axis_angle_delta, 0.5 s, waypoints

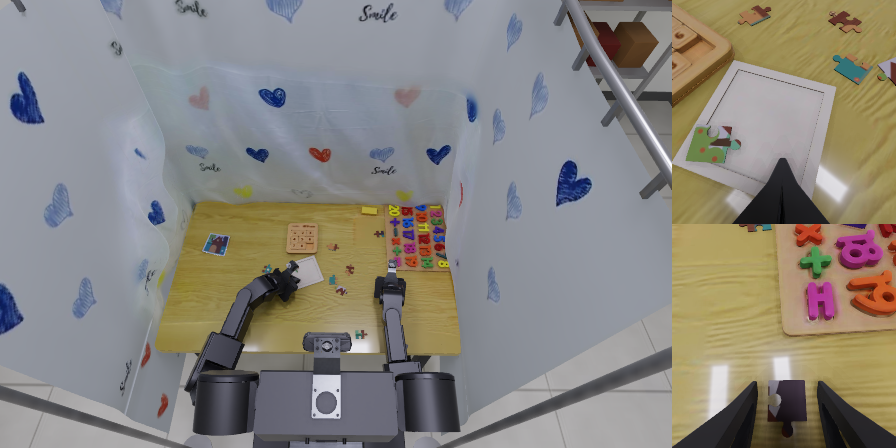R 478 -203 17, 71 -7 -70, -8 -100 1, 45. L 473 119 15, 48 -58 -66, -77 -64 0, 0. Camera -145 -12 1288, 56 0 -83, 1 -100 1

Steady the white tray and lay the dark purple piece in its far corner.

right position: -0.4 0.1 -0.7; rotation: 0.02 0.91 0.42 0.7; gripper: 4.6
left position: -0.2 0.0 -0.4; rotation: 0.41 0.91 -0.10 0.9
